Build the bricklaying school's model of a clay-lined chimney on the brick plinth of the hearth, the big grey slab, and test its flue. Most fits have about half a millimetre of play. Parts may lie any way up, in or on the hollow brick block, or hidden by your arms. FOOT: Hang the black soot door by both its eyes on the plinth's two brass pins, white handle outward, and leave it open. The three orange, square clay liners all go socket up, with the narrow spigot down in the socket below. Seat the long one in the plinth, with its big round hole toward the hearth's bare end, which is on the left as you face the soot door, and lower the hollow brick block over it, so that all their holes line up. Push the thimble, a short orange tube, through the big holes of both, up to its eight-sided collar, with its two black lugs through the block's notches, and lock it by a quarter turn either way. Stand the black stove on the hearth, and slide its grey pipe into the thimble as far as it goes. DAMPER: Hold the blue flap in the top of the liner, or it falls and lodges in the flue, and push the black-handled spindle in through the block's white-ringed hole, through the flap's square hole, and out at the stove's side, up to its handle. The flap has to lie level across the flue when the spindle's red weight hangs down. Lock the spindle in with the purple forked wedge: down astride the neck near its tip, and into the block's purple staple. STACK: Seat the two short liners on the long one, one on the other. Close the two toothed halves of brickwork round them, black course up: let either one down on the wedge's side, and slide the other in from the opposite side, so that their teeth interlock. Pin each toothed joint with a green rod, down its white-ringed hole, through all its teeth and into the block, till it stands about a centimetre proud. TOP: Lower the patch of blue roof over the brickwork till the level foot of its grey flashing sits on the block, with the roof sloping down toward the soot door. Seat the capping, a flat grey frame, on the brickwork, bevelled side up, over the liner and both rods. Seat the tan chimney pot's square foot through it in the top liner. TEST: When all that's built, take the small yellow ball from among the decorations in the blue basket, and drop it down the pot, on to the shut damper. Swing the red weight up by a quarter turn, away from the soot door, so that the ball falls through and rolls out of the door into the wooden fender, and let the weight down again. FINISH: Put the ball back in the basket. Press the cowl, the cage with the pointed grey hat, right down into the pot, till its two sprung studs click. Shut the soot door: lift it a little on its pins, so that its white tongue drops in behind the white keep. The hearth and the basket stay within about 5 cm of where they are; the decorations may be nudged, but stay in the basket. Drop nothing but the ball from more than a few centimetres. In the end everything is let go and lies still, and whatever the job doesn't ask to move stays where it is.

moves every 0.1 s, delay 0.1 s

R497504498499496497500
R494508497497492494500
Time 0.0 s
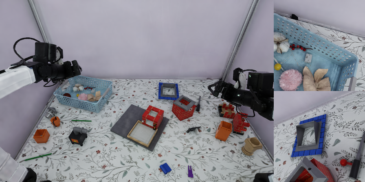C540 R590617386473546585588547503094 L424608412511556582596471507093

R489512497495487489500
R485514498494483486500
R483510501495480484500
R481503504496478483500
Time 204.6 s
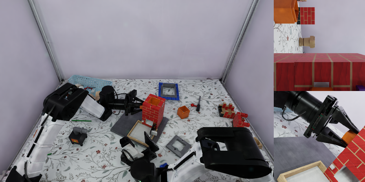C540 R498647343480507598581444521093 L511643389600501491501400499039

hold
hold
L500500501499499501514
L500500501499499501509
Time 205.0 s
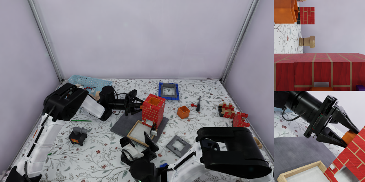C540 R498647343480507598581444521093 L511643389600500490500400498039

L500500501499499501507
L498501501
L496502501497500501500
L494502501496500502500
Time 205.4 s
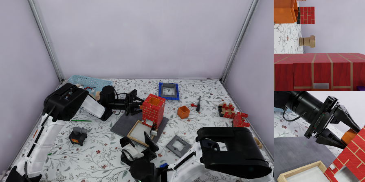C540 R498647343480507598581444521093 L511643389600501490500400498047

L491506504493500504500
L488509506489499506500
L488508506485499508500
L488508505482499510500
L488508504478499513506
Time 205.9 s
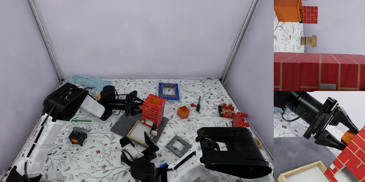C540 R498647343480507598581444521093 L512645389599503490504400503047

L488508503475499514506
L488508503475499514505
L488506502475499513500
L487505502475499513500
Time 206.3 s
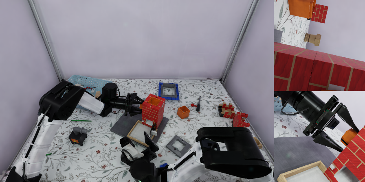C540 R498647343480507598581444521093 L512646389599512488514403519054

L487505501475499514500
L487504501474498514500
L486504500474498514500
L486503499475498514500
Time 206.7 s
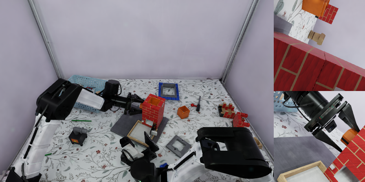C540 R498647343480507598581444521093 L512646390597519485524409535054

L486503499474498514500
L486502500475498513500
L486500500476498512500
L489496503481497510500
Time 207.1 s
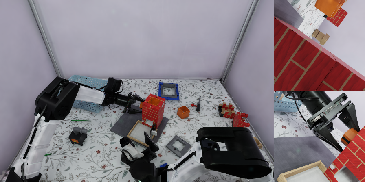C540 R498647343480507598581444521093 L512646390594527481533420550054

L492493505486497507500
L495493504490498504500
L497495502493498502500
L497498501494498502500
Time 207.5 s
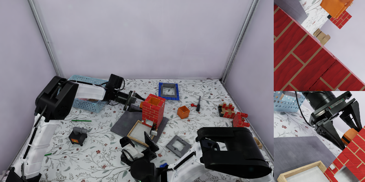C540 R498647343480507598581444521093 L512645390593530479537427557054

L497497501495498501500
L496498501496498501500
L496497501496499501500
L496497501496499501500
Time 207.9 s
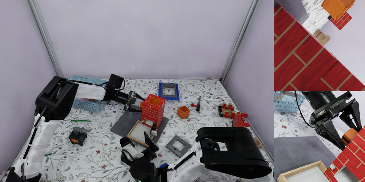C540 R498647343480507598581444521093 L512645390593531479537428558054

L495497501496499500500
L495497502496499500500
L495497501496499500500
L496497501497499500500
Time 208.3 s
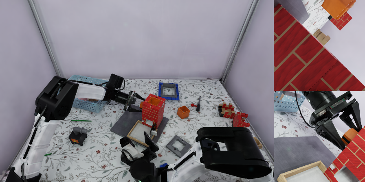C540 R498647343480507598581444521093 L512645390593531479537429559054

L497497500
L497498499
L498498499
L498498499
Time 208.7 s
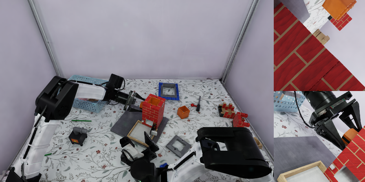C540 R498647343480507598581444521093 L512645390593531479537430561054

L498498499
L498498499
L498498499
L498497500
L499496500
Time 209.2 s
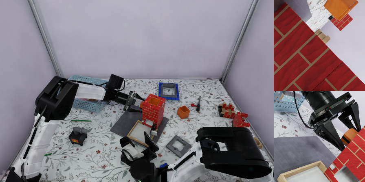C540 R498647343480507598581444521093 L512645390593531478538431562054

L499496501
L500496500
L500498500
hold
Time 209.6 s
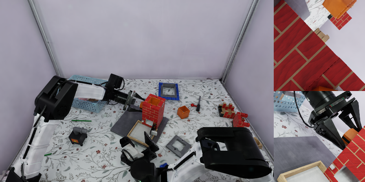C540 R498647343480507598581444521093 L511644390593530478537430561054

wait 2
L498501500
L496501501
L493501503
L491501505
L490503504498500502508
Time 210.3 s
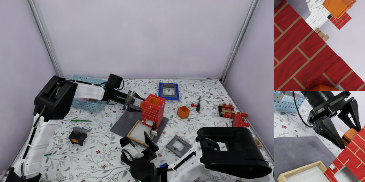C540 R498647343480507598581444521093 L510644390593530479537431562054

L490505502495500504508
L493505500492500506510
L496503500490500507506
L499501500490500508506
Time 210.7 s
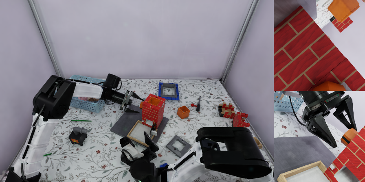C540 R498647343480507598581444521093 L507646391592532478538435566065

L499503500489500509500
L499508498487500510500
L499512498486499511500
L498518497485499512500
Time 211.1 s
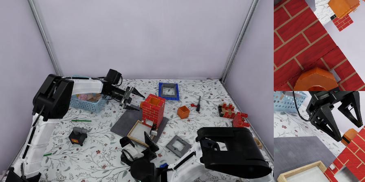C540 R498647343480507598581444521093 L507641391591535475541442571069

L499523496484499513500
L499527496484499515500
L499529496483499515500
L499529495483499516500
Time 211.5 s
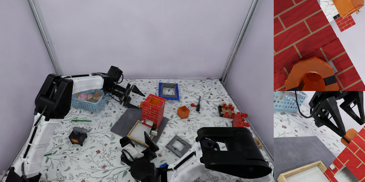C540 R498647343480507598581444521093 L507639391588538472544452576069

L499528494483499516500
L498528493483499516500
L498527492483500516500
L499526494485500515500
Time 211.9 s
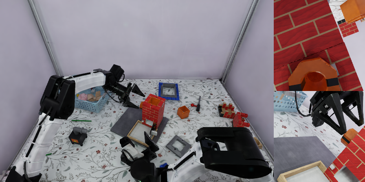C540 R498647343480507598581444521093 L507639392585541469547464581069

L501526496486500514500
L501526497490500512500
L502525498493500509500
L502526497494500508500
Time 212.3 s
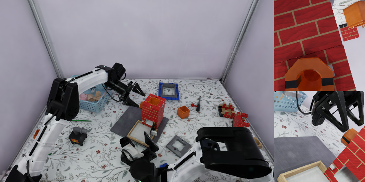C540 R498647343480507598581444521093 L507639393583544466548473583069

L504525497495500507500
L506525496496500506490
L507526494496500507490
L508526493495500507490
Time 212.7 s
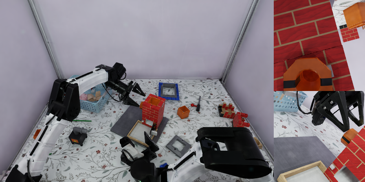C540 R498647343480507598581444521093 L508638394583544466548474583063

L508526492495500506500
L506525493496500506500
L505525494496500506500
L503522495497500506500
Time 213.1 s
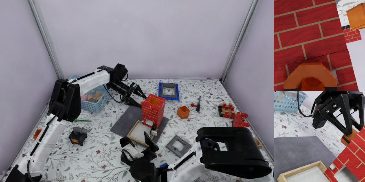C540 R498647343480507598581444521093 L509640392582545465549475584056

L503520497497500505500
L503520497497500505500
L502520497497500505500
L502520497497500505500
L502519497497500505500
L501517498497500504500
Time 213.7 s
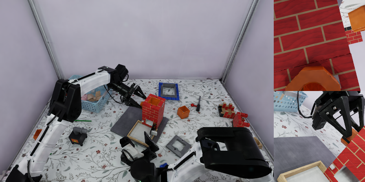C540 R498647343480507598581444521093 L510641392582546465550476583056

L500512499498499503500
L499503500
L499497500
L500496500
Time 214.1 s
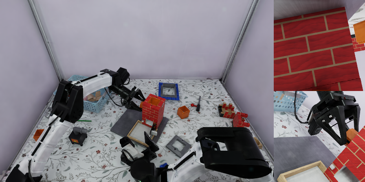C540 R498647343480507598581444521093 L510646391580548464550481584056

L500496500
L500494500
L500494500
L500493500
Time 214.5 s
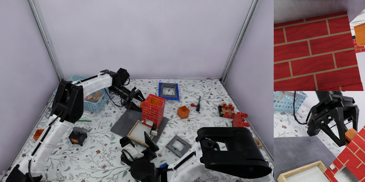C540 R498647343480507598581444521093 L510647391580548463550482585056

L501491501
L501490501
L501491500
L500493500
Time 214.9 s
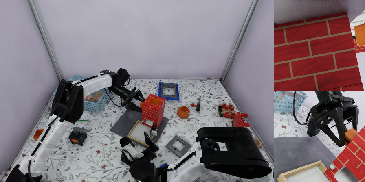C540 R498647343480507598581444521093 L510647391580548464550481585056

L500496500
hold
L500503499
L500503500
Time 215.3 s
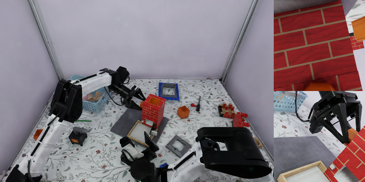C540 R498647343480507598581444521093 L510644391580548465550479584056

L500503500
L500503500
L500503499
L500503499
L500503500
L500503500
L500503500
L500503500499501500469
L500503500499501500469
L500503500499501500481
L501504500500501500487
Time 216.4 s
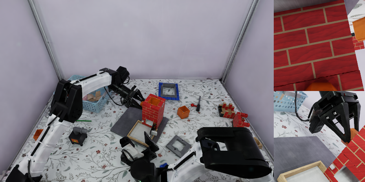C540 R498647343480507598581444521093 L510644391580548464550480584039

L501503500500501500487
L500503500500501500487
L500503500
L500503500
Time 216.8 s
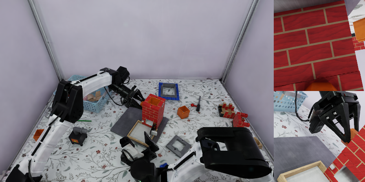C540 R498647343480507598581444521093 L510644391580548464550481584039

L500502500
L500502500
L500502500
L500502500
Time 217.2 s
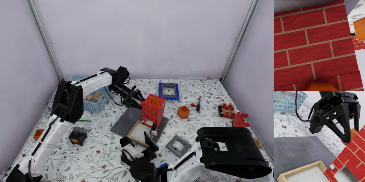C540 R498647343480507598581444521093 L510644391580548463551480584039

L500502500
L500502500
L500502500
L502501503503499498490
L503500506506499497490
L504498506509499495490
L506497507514499496490
L506496507516499496490
L506496507518499495490
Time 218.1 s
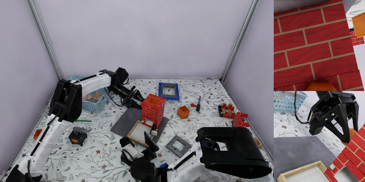C540 R498647343480507598581444521093 L510644391582544464549477584039

L506496507519499495490
L506495507520498494490
L506495506520498494490
L506495506520498494490
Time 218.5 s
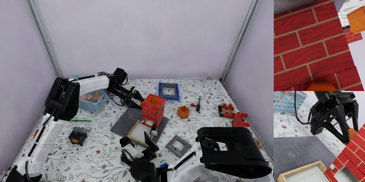C540 R498647343480507598581444521093 L510644391585542468548467581039

L506495506519498495490
L505495506519498495490
L505494506519498495490
L505494506520498494490
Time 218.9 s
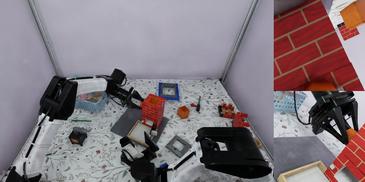C540 R498647343480507598581444521093 L510644391587540472545456578039

L505494506520498494490
L505494505520498494490
L505494505521498494490
L505494505521498494490
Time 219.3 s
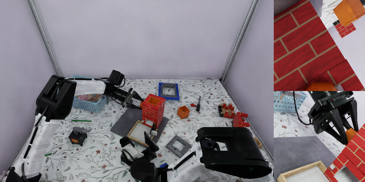C540 R498647343480507598581444521093 L510644391590537476542446573039

L505493505521497494490
L505493505521497494490
L505493505520497494490
L505493504520497494490
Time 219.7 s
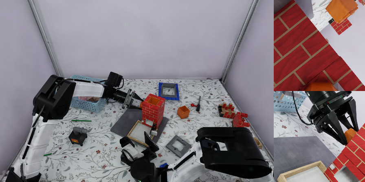C540 R498647343480507598581444521093 L510644391592534480538436567039

L504492504520497494490
L504492504520497494490
L504492504520497494490
L504492503520497494490
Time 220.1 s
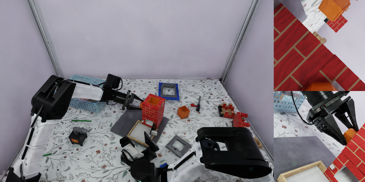C540 R498647343480507598581444521093 L510644391594530483534428560039

L504492503520496494490
L504492503520496494490
L504491503520496493490
L504491502520496494490
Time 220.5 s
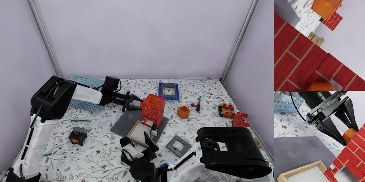C540 R498647343480507598581444521093 L510644391596526487529420552039

L503491502520496494490
L503491502519496494490
L503491502518496494490
L503491502518496493490
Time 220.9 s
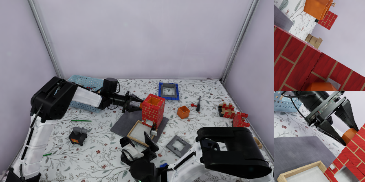C540 R498647343480507598581444521093 L510644391597522490524413542039

L503491502518496493490
L502491503517496493490
L502491502517497492490
L502491502517497492490
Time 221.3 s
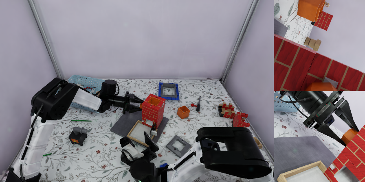C540 R498647343480507598581444521093 L510644390598518493519407533039

L502491502517497492490
L502492502517497492490
L501492502517497492490
L501492501517497492490
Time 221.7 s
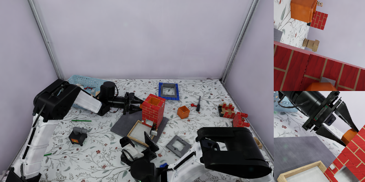C540 R498647343480507598581444521093 L510644390599513495514404523039

L501492501516496491490
L501492501516496491490
L501492501516496491490
L501492500515496492490
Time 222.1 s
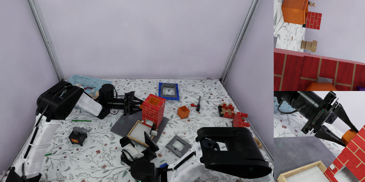C540 R498647343480507598581444521093 L510643390600507496507401511039

L501494500513497493490
L501496499512497494490
L501498499509497495490
L501499500506497497490
